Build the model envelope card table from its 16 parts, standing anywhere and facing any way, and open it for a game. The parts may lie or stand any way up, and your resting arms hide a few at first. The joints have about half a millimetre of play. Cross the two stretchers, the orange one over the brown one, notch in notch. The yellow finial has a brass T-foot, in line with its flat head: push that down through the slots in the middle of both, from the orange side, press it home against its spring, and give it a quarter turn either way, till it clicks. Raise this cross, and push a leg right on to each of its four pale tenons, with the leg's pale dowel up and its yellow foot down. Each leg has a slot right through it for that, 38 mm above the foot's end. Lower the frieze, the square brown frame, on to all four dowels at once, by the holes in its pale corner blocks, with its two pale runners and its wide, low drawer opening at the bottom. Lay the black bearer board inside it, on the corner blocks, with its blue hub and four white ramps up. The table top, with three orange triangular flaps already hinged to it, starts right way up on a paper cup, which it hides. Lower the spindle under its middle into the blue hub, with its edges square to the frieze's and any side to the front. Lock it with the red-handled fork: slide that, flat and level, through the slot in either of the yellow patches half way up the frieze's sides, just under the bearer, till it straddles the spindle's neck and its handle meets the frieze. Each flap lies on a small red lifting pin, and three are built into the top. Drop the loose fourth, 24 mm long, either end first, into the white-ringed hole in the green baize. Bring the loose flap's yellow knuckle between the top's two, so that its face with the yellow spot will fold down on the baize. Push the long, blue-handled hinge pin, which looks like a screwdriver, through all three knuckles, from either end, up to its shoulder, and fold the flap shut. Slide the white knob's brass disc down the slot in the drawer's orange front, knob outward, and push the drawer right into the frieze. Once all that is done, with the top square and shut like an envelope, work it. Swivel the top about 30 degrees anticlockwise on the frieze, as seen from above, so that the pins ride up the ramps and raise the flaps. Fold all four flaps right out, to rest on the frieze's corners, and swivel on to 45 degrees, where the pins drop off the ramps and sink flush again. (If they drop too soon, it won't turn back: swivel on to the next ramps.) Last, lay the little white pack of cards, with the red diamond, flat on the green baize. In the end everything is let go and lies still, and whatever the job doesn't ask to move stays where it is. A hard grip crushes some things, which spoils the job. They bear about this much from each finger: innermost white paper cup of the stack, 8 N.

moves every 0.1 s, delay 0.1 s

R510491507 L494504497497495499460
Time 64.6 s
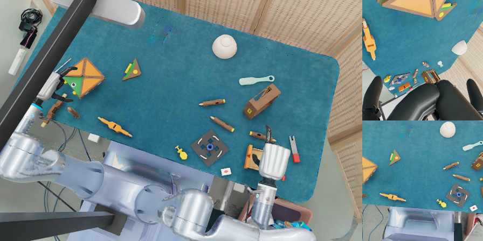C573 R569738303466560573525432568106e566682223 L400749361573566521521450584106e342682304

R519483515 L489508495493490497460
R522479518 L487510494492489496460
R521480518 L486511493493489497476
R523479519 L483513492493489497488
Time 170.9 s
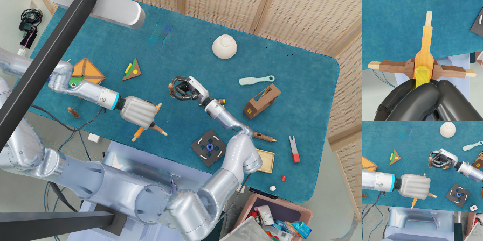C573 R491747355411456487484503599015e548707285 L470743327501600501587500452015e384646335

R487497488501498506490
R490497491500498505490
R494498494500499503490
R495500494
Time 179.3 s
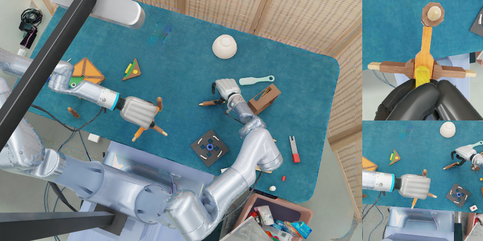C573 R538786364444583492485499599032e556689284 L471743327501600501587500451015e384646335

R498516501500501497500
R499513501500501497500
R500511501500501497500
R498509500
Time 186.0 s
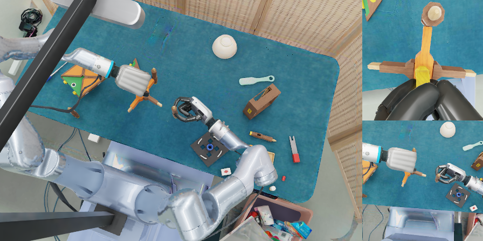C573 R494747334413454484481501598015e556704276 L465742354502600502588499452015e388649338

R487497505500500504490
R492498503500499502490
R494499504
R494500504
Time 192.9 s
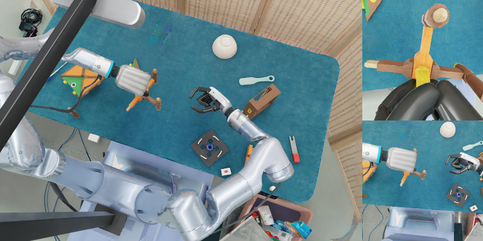C573 R514746341402482491490510599033e562684276 L465742354502600502588499452015e388649338

R531510495499503488500
R530510495499503487500
R532512494499503486500
R530510495499503488500
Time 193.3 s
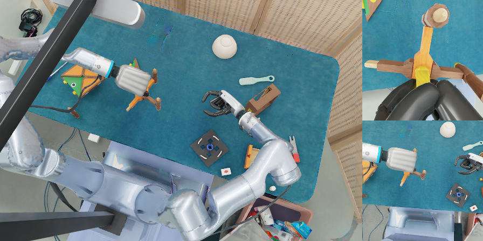C573 R526750339400501495496512599033e564678273 L465742354502600502588499452015e388649338

R530511494500503488500
R532513493500503486500
R529512493499503488500
R529511494499503488500
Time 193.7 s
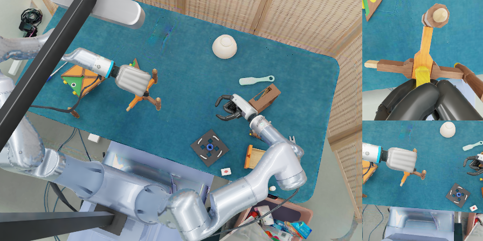C573 R538755337402518498501513599033e565674271 L465742354502600502588499452015e388649338

R532513493499504487500
R529512494499504488500
R528513494499503488500
R530514493499503487500
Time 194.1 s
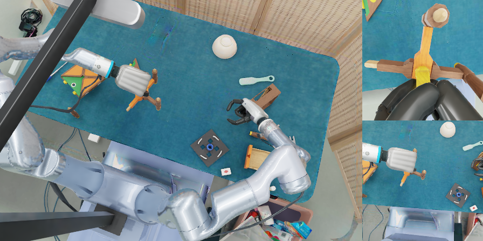C573 R549760334407536501506513599033e565671268 L465742354502600502588499452015e388649338

R528512493499504489500
R528513493499504489500
R530515493500503487500
R527513495500503489500
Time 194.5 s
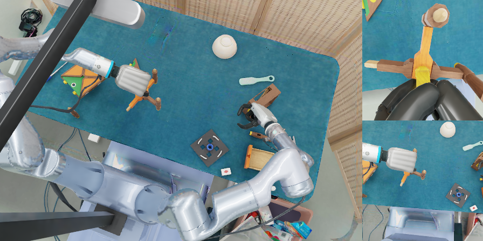C573 R560766331415552504512512599033e566670266 L465742354502600502588499452015e388649338

R526513495499504489500
R529515495499504486500
R525513495500504489500
R524513495500503490500
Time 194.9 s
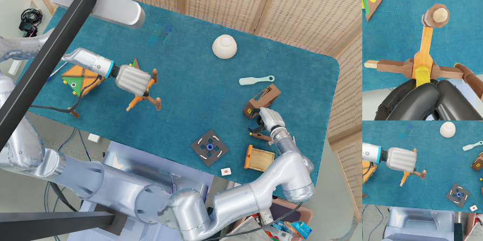C573 R571771329426567507518510598033e567671263 L465742354502600502588499452015e388649338

R527517494500503487500
R522515494499504489500
R520517494499504490500
R524520495500503488500
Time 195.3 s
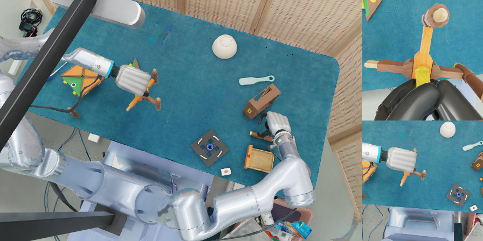C573 R581777326440579508522507597033e568674260 L465742354502600502588499452015e388649338

R520517495500504491500
R518517495500504491500
R517518497500503490500
R514519496500504491500
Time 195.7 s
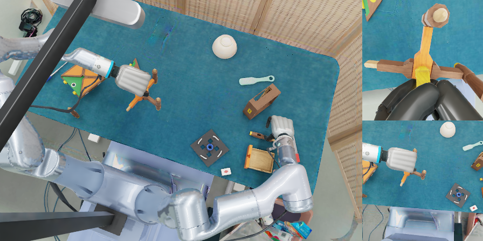C573 R590785324454588509526503597033e569679258 L465742354502600502588499452015e388649338

R509511498500503495500
R503510499500503498500
R504511500500501496500
R503512500501501497500
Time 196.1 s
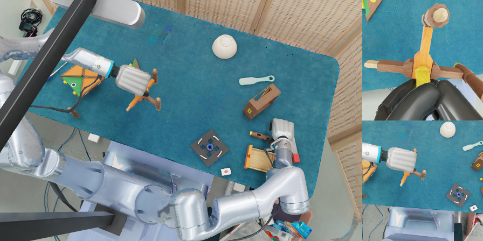C573 R592790323461592510529502596033e569683257 L465742354502600502588499452015e388649338

R503509501501501498500
R503508500500502498500
R502507500500501498500
R501507501501501498500
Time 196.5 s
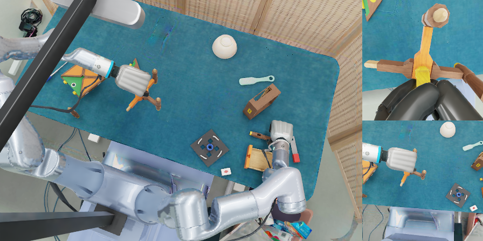C573 R593793323465593510530501596033e568687258 L465742354502600502588499452015e388649338

R503507500
R502505500500501499500
R502502500
hold
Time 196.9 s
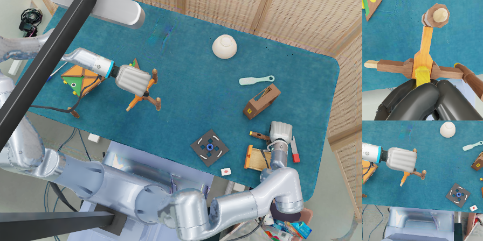C573 R594795323467594510530500595033e568690258 L465742354502600502588499452015e388649338

hold
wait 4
R498507501
R498512501
R498514501
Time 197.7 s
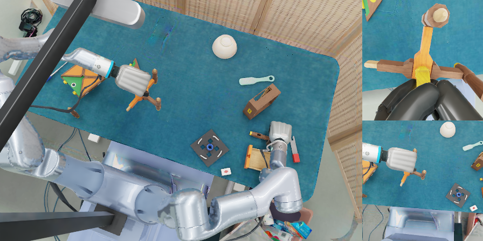C573 R593797323467594510530500595033e568691258 L465742354502600502588499452015e388649338

R500508499
R500507498
R500507498500501500500
R499509498
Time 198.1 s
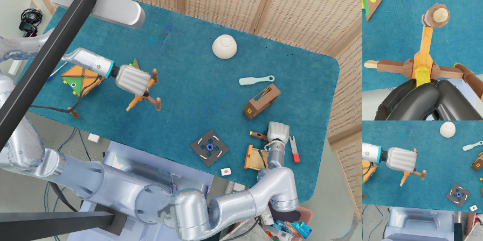C573 R593800324467594511530500595033e567695259 L465742354502600502588499452015e388649338

R500506499
R501506499
R501507498
R500506498
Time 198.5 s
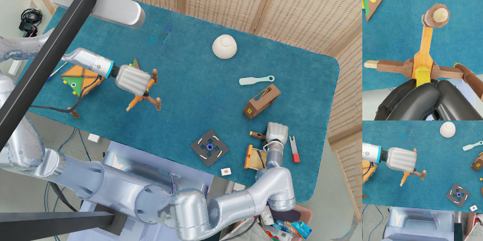C573 R592803324466594511531500595034e566697259 L465742354502600502588499452015e388649338

R501503498
R501501498
R501500498
R501500498
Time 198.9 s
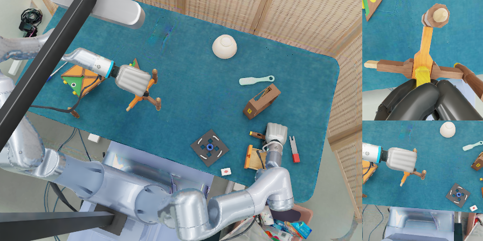C573 R592804324466594511531500595034e566698259 L465742354502600502588499452015e388649338

R501500498
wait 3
R501500500500500499464
R500500500500500500464
R499500500501500500488
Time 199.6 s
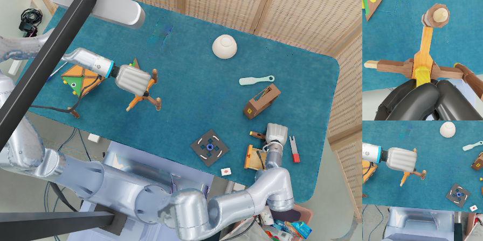C573 R593804323467594511531500595016e566698259 L465742354502600502588499452015e388649338

R500501500500500500488
R500501500500501500488
hold
R498500501
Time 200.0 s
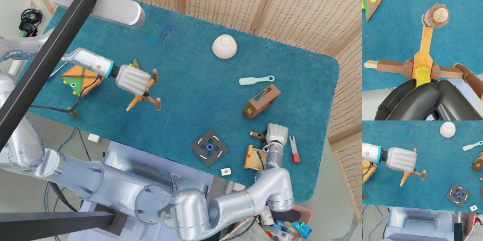C573 R593804323467594511532500595016e566698259 L465742354502600502588499452015e388649338

R498500501
hold
hold
hold
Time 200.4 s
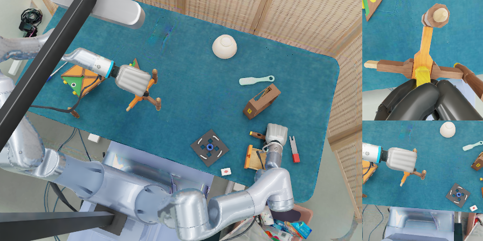C573 R593804323467594511532500595016e566698259 L465742354502600502588499452015e389650338

R500492500 L512506506500498499490
R500485500 L524512512500496499490
R503479501 L532515514501495499490
R503486501 L520509508500497499490
